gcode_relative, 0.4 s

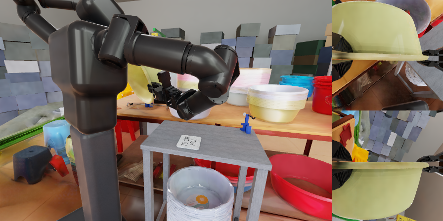R 311 -1 238, 15 98 15, 91 -19 36, 11. L 276 207 433, 33 -19 -92, -91 19 -37, 11. Camera -275 -706 360, 68 68 -28, 71 -71 0

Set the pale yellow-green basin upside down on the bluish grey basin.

T1 G91 G1 X4.1 Y-12.4 Z16.5 A-3.0 B-5.6 C-2.5 S0.0
T2 G91 G1 X-2.6 Y-1.0 Z1.8 A-2.8 B-5.0 C-2.5 S0.0
